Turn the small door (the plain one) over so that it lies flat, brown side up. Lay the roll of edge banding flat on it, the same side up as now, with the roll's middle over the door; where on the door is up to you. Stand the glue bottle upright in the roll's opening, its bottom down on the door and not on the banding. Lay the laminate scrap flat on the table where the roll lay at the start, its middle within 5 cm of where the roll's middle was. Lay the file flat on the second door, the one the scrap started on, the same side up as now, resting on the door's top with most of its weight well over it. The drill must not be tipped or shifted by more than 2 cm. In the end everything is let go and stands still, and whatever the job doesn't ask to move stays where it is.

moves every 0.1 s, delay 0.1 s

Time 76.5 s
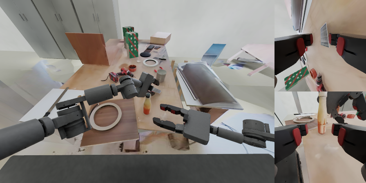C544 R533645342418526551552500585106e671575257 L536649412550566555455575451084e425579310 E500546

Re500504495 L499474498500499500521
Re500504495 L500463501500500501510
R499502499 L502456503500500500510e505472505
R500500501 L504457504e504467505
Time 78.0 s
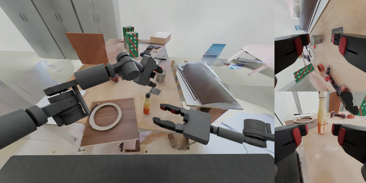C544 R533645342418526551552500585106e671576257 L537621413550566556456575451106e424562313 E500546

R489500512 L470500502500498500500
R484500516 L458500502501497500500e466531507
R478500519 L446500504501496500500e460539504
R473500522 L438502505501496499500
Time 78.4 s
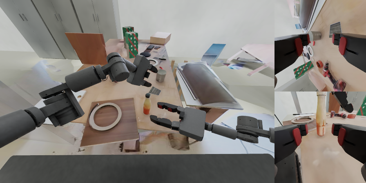C544 R526645348418526551552500585106e668580263 L521620413549565558458576450106e411570315 E500546

R474500519 L435500505501496499500
R478500514 L437499503501496500500e461531493
R485500509 L436500504501496500500e465532490
R490499506 L436500504501496499500
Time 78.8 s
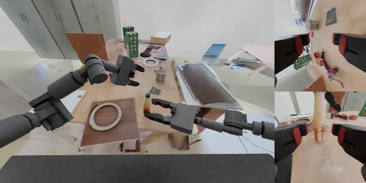C544 R517644355418526550552500585106e663585270 L494619415546564562462577449106e392582313 E500546

R494500503500500500477 L436500504501496499500
R497501501500500500477 L436500503501496500500
R498501500500500500469 L437500503501496500500
R499500501500500499474 L438499503501496499500
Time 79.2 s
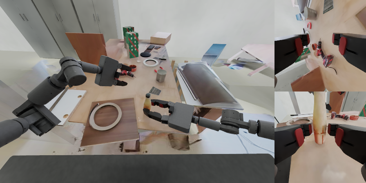C544 R515645356418526551552500585059e662586272 L467618416543562566465579449106e374587307 E500546

R498500501500500500475 L438499503501496499500
R498500501500500500473 L437499503502496499500
R498500501500500500465 L437499503502496499500
R499500501500500500473 L437500502501496500500
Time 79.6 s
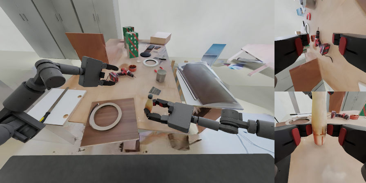C544 R515646357418527551553500585032e661586272 L440617418540560570470580449106e357589298 E500546

R499500500500500500479 L438499502501496500500
R499500500500500500480 L439498503501496499500
R500500499500500500480 L446499502501497499500
R500499500500500500480 L454500501501498499500
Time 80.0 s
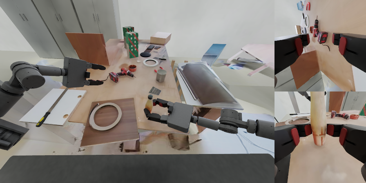C544 R515646357418527551553500585031e661586272 L414616419537558573473582449106e344588288 E500546

L468500501
L480500501500498500500
L491500500
L498500500
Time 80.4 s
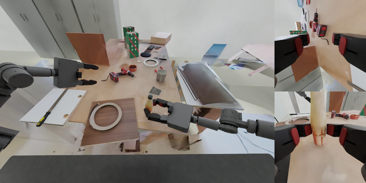C544 R515646357418527551553500585031e661586272 L404616419535557574475582448106e339587283 E500546

hold
hold
R500496499
R500491500
R500481500
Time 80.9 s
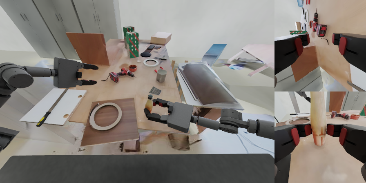C544 R515644357418528551553500585031e662585272 L404616419535557574475582448106e339587283 E500546

R500473500
R500470501
R501471501
R501478501
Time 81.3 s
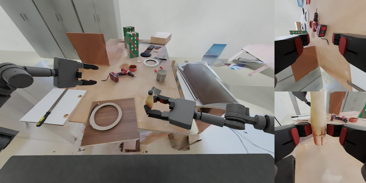C544 R515634357418528551553500585031e664580273 L405616419535557574475582448106e339587283 E500546

R501486501
R500493501
R500498501
hold
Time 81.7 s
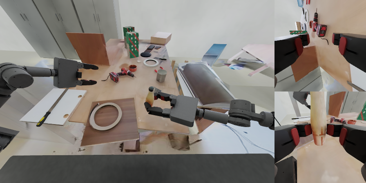C544 R515629357418528551553500585031e665576273 L405616419535557574475582448106e339587283 E500546

hold
hold
R493500502
R487500505
R473500509500498500490
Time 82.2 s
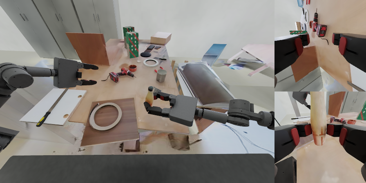C544 R512628358418527551553500585031e662578277 L405616419535557574475582448106e339587283 E500546

R461500513500497500490
R449500513500496500490
R441499510500496501490
R438499502500496501490e456529528
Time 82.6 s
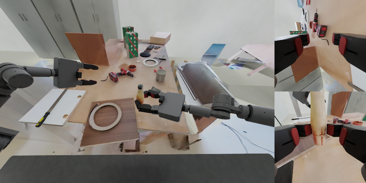C544 R492628364416527547549500587031e649585288 L404616419535557574475582448106e339587283 E500546

R438498495500496500490
R440499485500495500490
R442499479501495500490
R444500475500496500490e452541497
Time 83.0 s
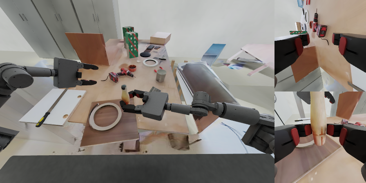C544 R467627359413527542543499590031e630597296 L404616419535557574475582448106e339587283 E500546

R444499472500496501490e450540493
R447503474499496501490
R449505479500496500490
R461511487500497500490
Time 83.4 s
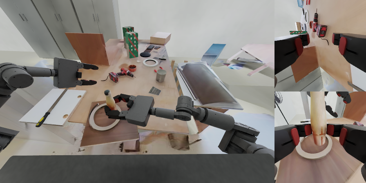C544 R444629349411527537538499593031e612608295 L404616419535557574475582448106e339587283 E500546

R471516490500497500490
R485520496e487509493
R495522498e494512490
R498518498
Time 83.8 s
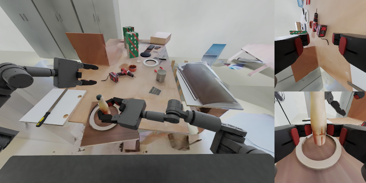C544 R437637346410527534535499594031e604610295 L404616419535557574475582448106e339587283 E500546

R499513500
R500508501
R500504500
hold
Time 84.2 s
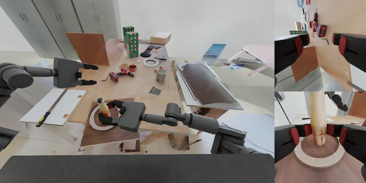C544 R437641346410527534535500594031e604611293 L404616419535557574475582448106e339587283 E500546

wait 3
R500500500500500500507
hold
R500501500500500500521
R500501500500500500521
R500501500500500500539
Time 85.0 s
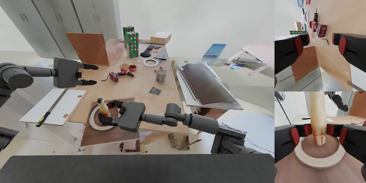C544 R436641346410526534535500594052e604612293 L404616419535557574475582448106e339587283 E500546

R501502500500500500524
R501501500500500500531
R500501500500500500531
R500501500500500500522
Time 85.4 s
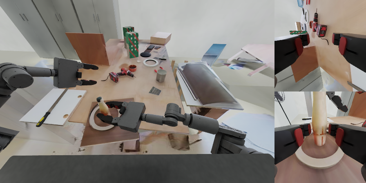C544 R437641346410526534535500594090e604612293 L404616419535557574475582448106e339587283 E500546

R500501500500500500520
R504500499
R509499497
R519498493
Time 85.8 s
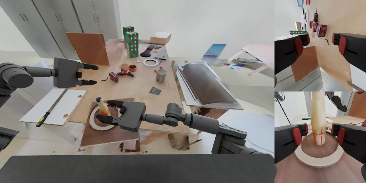C544 R438640345410526534535500594106e607612292 L404616419535557574475582448106e339587283 E500546

R526497490
R535497488
R541495486
R537497488
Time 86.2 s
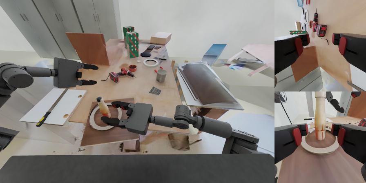C544 R452638340409525534535499594106e618613288 L404616419535557574475582448106e339587283 E500546

R531498490e528502483
R521498493e519502486
R513499495
R506500497
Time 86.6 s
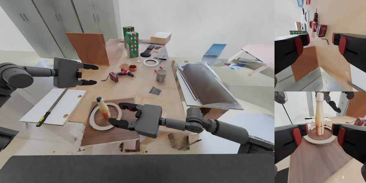C544 R462636337410526534535499594106e628613283 L405616419535557574475582448106e339587283 E500546

R502501500
hold
hold
hold
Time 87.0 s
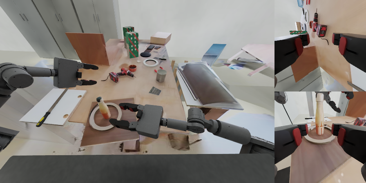C544 R462637337410526534535500594106e629613282 L404616419535557574475582448106e339587283 E500546

hold
hold
hold
hold
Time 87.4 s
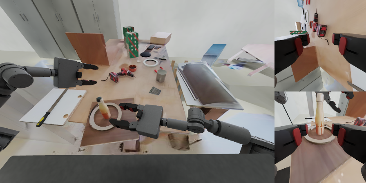C544 R462637337410526534535500594106e629613282 L404616419535557574475582448106e339587283 E500546

hold
hold
hold
hold
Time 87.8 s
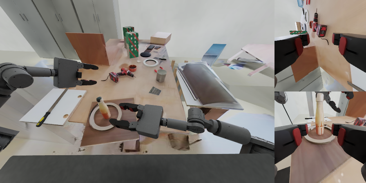C544 R462637337410526534535500594106e629613282 L404616419535557574475582448106e339587283 E500546

hold
hold
hold
hold
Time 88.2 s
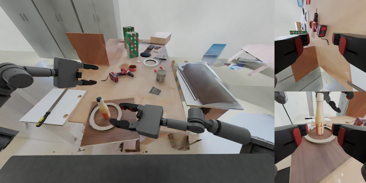C544 R462637337410526534535500594106e629613282 L404616419535557574475582448106e339587283 E500546

done
